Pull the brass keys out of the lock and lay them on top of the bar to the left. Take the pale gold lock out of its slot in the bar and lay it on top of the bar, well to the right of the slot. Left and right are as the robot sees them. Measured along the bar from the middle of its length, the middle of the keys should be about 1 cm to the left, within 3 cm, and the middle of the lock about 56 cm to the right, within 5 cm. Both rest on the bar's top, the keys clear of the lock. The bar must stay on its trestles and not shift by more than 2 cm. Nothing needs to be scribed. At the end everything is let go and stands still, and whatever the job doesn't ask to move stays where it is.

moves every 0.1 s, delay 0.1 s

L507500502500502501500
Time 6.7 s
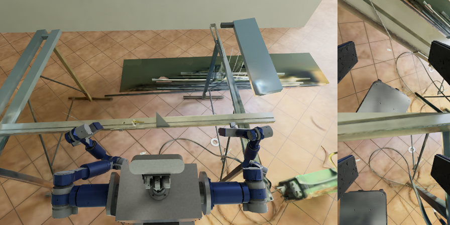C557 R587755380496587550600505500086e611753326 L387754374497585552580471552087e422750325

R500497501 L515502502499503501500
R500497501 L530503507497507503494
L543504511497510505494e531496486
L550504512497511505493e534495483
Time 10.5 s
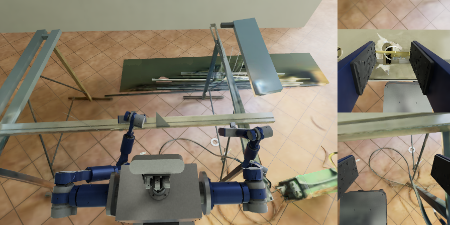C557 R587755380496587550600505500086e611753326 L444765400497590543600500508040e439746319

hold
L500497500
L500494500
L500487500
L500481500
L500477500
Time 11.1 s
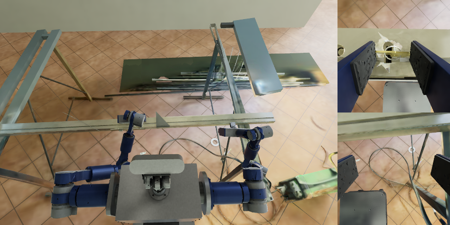C557 R587755380496587550600505500086e611753326 L444761400497591542600500508040e440745320

L500476500
L496481500504500500490
L492487499508500501490
L486496497513500501490
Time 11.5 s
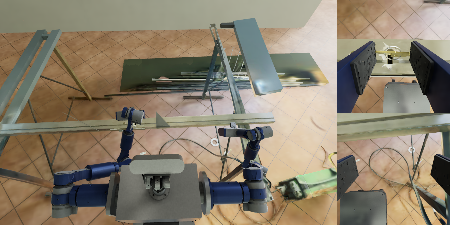C557 R587755380496587550600505500086e611753326 L442753400497588548600499508040e439745321

L481503496518500501490
L479507495519500501490
L479507495519500501490
L479507495519500501490
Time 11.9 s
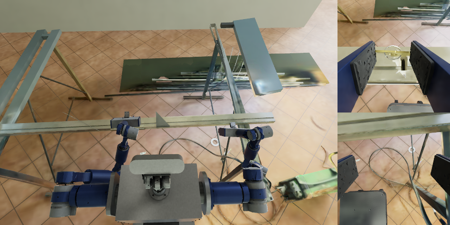C557 R587755380496587550600505500086e611753326 L434753399495571571600500507040e428759308

L480507494519500502490
L480507494519500502490
L479507494519500501490
L479507494519500502490
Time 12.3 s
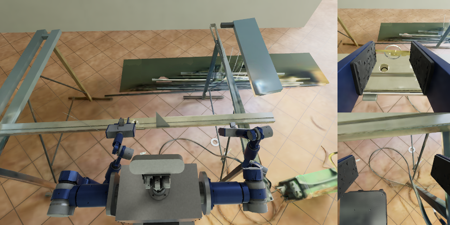C557 R587755380496587550600505500086e611753326 L426755397493547588600499508040e410771286

L479507494519500502490e454505438
L480507494519501502490e459498441
L480507493518501502490
L480506493518500503490
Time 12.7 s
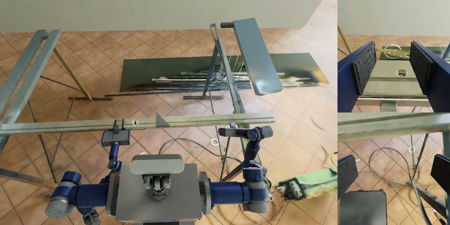C557 R587755380496587550600505500086e611753326 L418756394493519598600498507040e393772263

L481506494519500503490
L484509494517501503490
L486511495514501503490
L492513498508500503490
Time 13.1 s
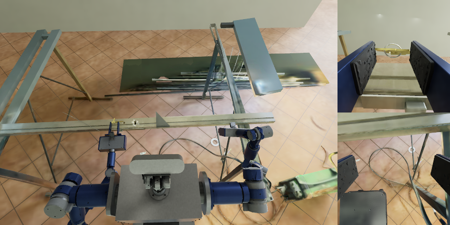C557 R587755380496587550600505500086e611753326 L410760392493494600600498507040e384768252

L497516499503500502490
L499511500
L500508500
L500503500
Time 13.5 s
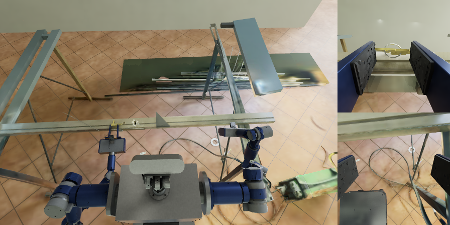C557 R587755380496587550600505500086e611753326 L409765392493492599600500507040e379767253

hold
hold
hold
L500500499500500500514
L500500499500500500514
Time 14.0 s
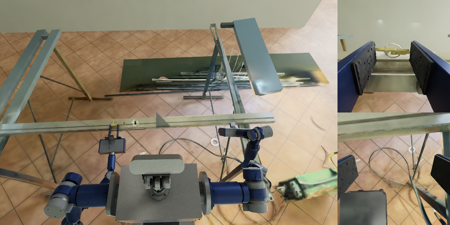C557 R587755380496587550600505500086e611753326 L409765392493492599600500507041e378767253

L500500496500500500511
L501500493
L502500486
L502499479
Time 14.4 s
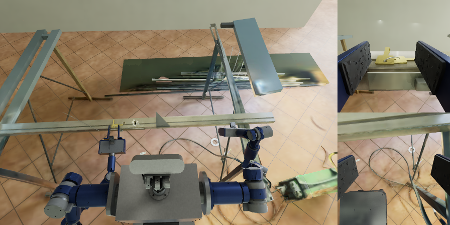C557 R587755380496587550600505500086e611753326 L410765389493491599600500507052e378767251

L506503478498500500500
L511507480
L517512484497500500500
L522515488495500500500
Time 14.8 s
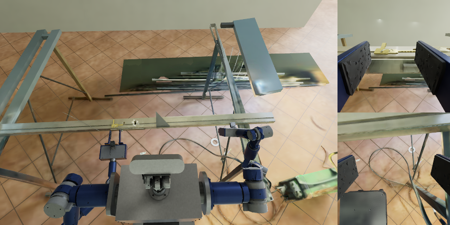C557 R587755380496587550600505500086e611753326 L414767380493494600600500507052e380765245

L521514491495500500500
L518512493496500499500
L511509496
L507506497
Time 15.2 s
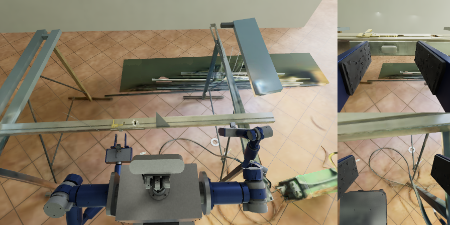C557 R587755380496587550600505500086e611753326 L423772378494500600600500506052e385766243

L503502498
hold
hold
hold
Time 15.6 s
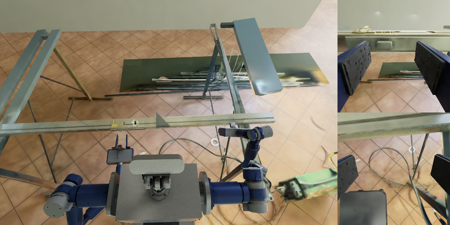C557 R587755380496587550600505500086e611753326 L423773377493500600600501507052e386766243

L498501504499500500493
L496501507499500500493
L492501513500500500491
L489501518500500500493
L492500517
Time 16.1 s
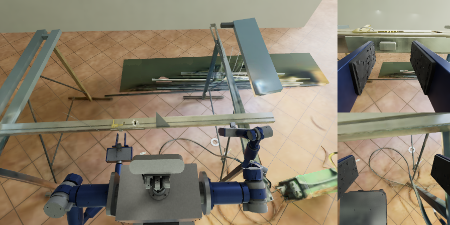C557 R587755380496587550600505500086e611753326 L420774382493501600600499507039e386767246

L497500514
L500500509
L500499506
L500500503500500500461
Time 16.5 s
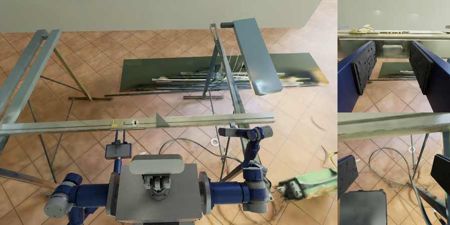C557 R587755380496587550600505500086e611753326 L419774386493501600600500507039e385768249

L499500502500500500461
L500500501500500500477
L500500500500500500477
L500500500500500500477
hold
R495500500500498500500 L500500497
R489500500500496500500 L500500494
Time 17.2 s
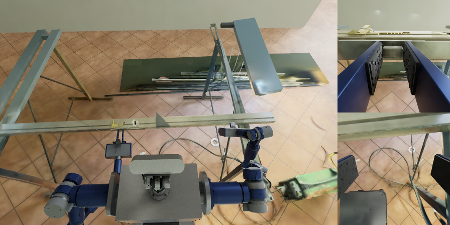C557 R586755380495587550600505501086e610753326 L419774386493500600600500507024e385768249

R476499501499490499500 L500500487
R465499502499486498500e499491511 L501500481
R451498502499481498500e495489515 L501501478
R443498502498477497500 L501501476
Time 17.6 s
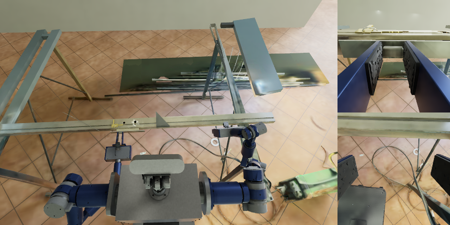C557 R572755379488587547598503520086e606751330 L419774380493500600600500507024e384766244

R437498502498475497500 L501501476
R435497503499474497500 L501501476
R434497502499474498500 L505499479
R435497502498474498500 L509497481
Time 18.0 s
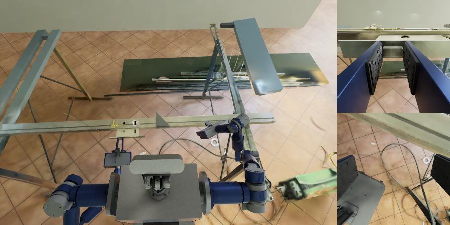C557 R544754379475589538583500556086e596746338 L421775369493502600600501507024e383763239

R435497502498474497500e470483520 L518491489
R435497502499475497500 L526487495
R435497502499475497500 L532484499
R434497502498474497500 L534482501
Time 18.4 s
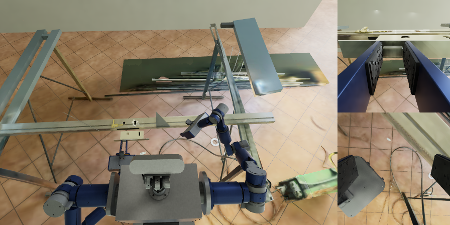C557 R517753379467591524556498583086e582739345 L431770367494502600600502506024e390763236

R434497501498474498500 L535482502e531506505
R435497501498475498500 L534482502e531504506
R437497501498475497500 L532483502
R438497501498476497500 L531484502
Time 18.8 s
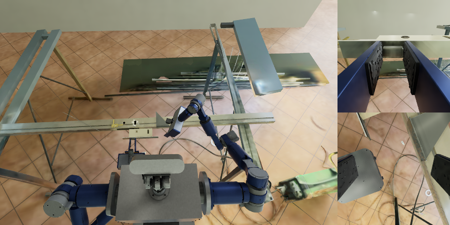C557 R490752379464593508520500598086e565728350 L446763368494502600600502506024e402764238

R448497501499480498500 L522488502
R458498500499484498500 L513492501
R472498500499489499500 L505496500
R482498499500494500500 L502498500e508496494
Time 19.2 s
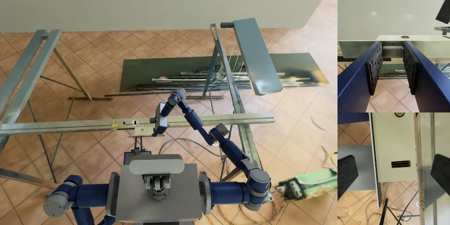C557 R471752378466594498495501600086e552717351 L453760368494502600600501506024e410764238

R492500500 Le507496494
hold
hold
hold
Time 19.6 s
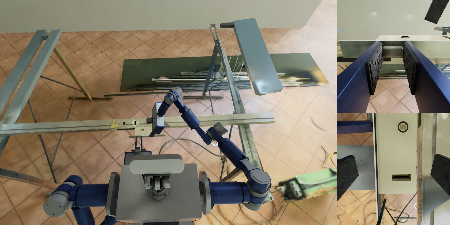C557 R470752378466594497494501600086e550715350 L453760368494502600600501506024e412763237

R498506500
R495512501501499501500
R494514501501499501494
R494515500501500501494
R495512500
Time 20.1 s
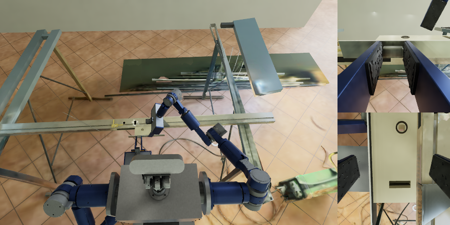C557 R468757379465594498493499600081e550717350 L453760368493501600600501506024e412763237

R496509500
R498506500
R499504500
R499502500500500500460
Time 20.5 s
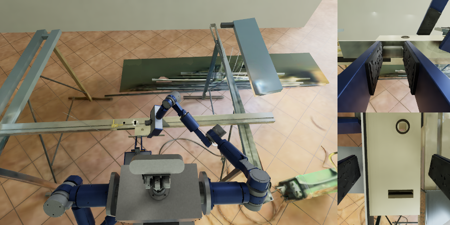C557 R467759379464593499493499600081e549718349 L453760368493501600600501506024e412763237

R499501500500500500460
R500501501500500500460
R500500500500500500460
R500500500500500500460
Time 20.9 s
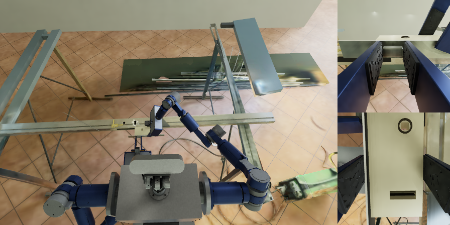C557 R466760379464593498493499600061e549719349 L452760368493502600600501507024e412763237

hold
L500500499501500500517
L500500499501500500517
L500499495500500501513
L500501490e502494489
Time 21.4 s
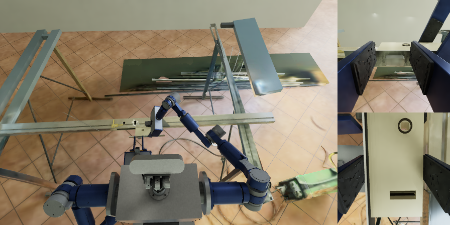C557 R468762379466594498493500600061e550719349 L453758368493500600600499507040e411763236

R504499501 L498502484
R509498503 L495502480
R520498506 L485502484500500501518
R529498509 L477502490500500501518
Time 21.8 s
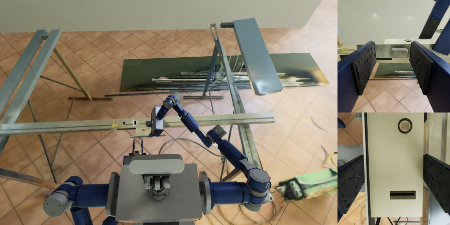C557 R471760380465594498493500600061e553720350 L451758361494500600600500506052e407760231

R541497512 L474501494499500501520e480493488
R549495514 L474502494499500500515e480493488
R553495516 L477502495500500500515
R554496516 L481501496500500501510
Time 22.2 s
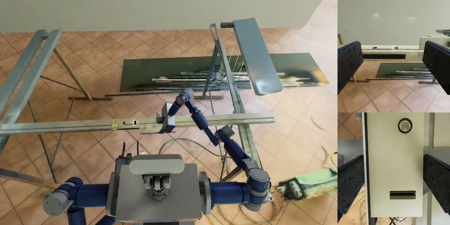C557 R490758386465594498492500600061e565723353 L440758358493499600600499507079e399758227

R554497516 L488501497499500501506
R554497516 L492502498
R555499517 L496502500
R555500517
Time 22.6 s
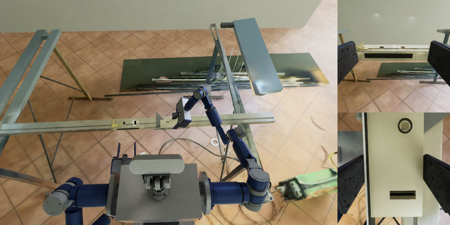C557 R512757394465594498492500600061e581723354 L436758357493500600600500507085e395757226

R555501516
R554502516
R555503516499501499490
R555502516
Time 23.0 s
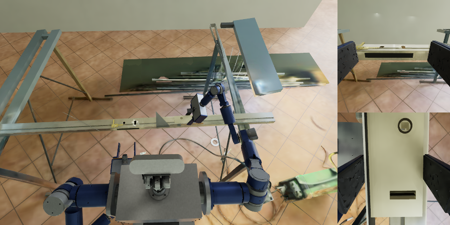C557 R535758401465594497492500600061e594722354 L436758358493500600600500507085e395757226

R553502516 Le504497496
R552503516 Le505497496
R539510511
R526517506e508505495
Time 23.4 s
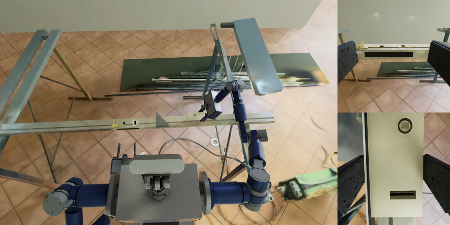C557 R556760409466594498494500600061e604720353 L436759357494501600600500506085e396757225

R514518502e502508496
R506516500
R502511500
R501507500
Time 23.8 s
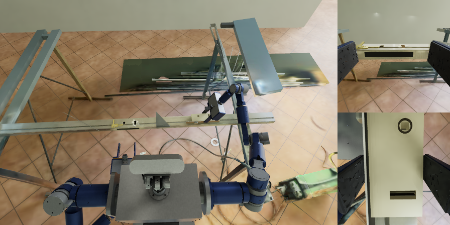C557 R558767409466594497493501600061e606723351 L436759357494501600600500506085e396757225

R500503500
hold
hold
hold
R500500500499500500525
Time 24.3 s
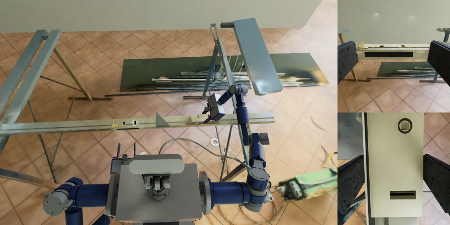C557 R558767409466594497493501600061e606723351 L436759357494501600600500506085e396757225

R501499500499500500525
R501496500500500500519
R502494499
R504487500
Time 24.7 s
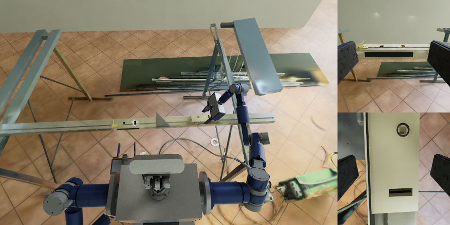C557 R558766409465594497493501600085e606722351 L436759357494501600600500506085e396757225

R505481500
R507475500
R508471500
R508473501
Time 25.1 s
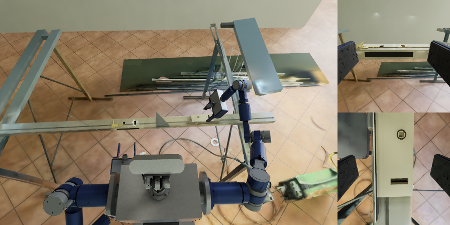C557 R561755409465594497492500600085e607717353 L436759357494501600600500506085e396757225

R507477501
R504485500
R502491500
R501496500
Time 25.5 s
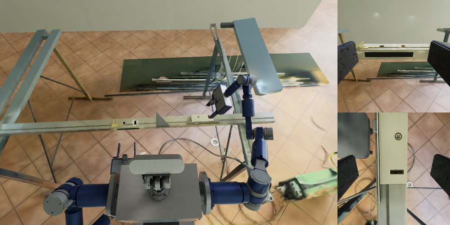C557 R562748410465594498492500600085e607712354 L436759357494501600600500506085e396757225

hold
hold
hold
hold
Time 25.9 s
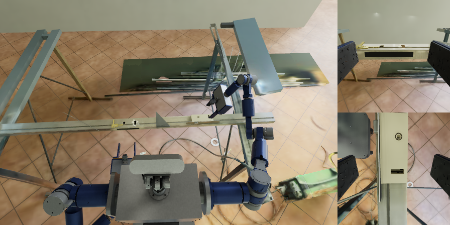C557 R562748410465594497492500600085e607712355 L436759357494501600600500506085e396757225

hold
hold
hold
hold
